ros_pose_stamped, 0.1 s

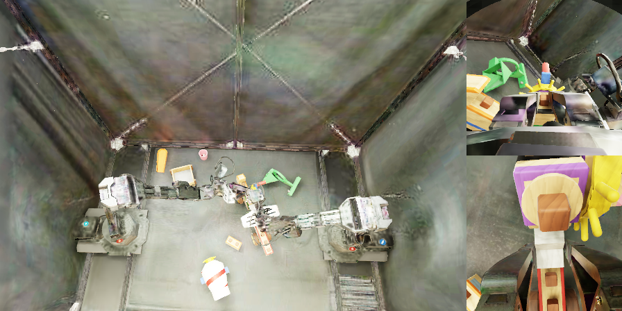R 86 -85 91, 47 18 -86, 36 -93 0, 27. L 153 -59 162, 19 -97 -18, -65 -26 72, 12. Camera -219 11 1244, 44 0 -90, 3 -100 2
right_pose: {position: {x: 0.0860, y: -0.0846, z: 0.0908}, orientation: {x: -0.949, y: -0.177, z: -0.256, w: 0.049}}
right_gripper: {position: 0.0272}
left_pose: {position: {x: 0.1533, y: -0.0585, z: 0.1618}, orientation: {x: 0.737, y: -0.212, z: 0.294, w: 0.570}}
left_gripper: {position: 0.0122}

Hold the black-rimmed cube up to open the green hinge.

right_pose: {position: {x: 0.0866, y: -0.0855, z: 0.0857}, orientation: {x: -0.949, y: -0.177, z: -0.255, w: 0.046}}
right_gripper: {position: 0.0000}
left_pose: {position: {x: 0.1536, y: -0.0585, z: 0.1618}, orientation: {x: 0.738, y: -0.212, z: 0.294, w: 0.570}}
left_gripper: {position: 0.0000}
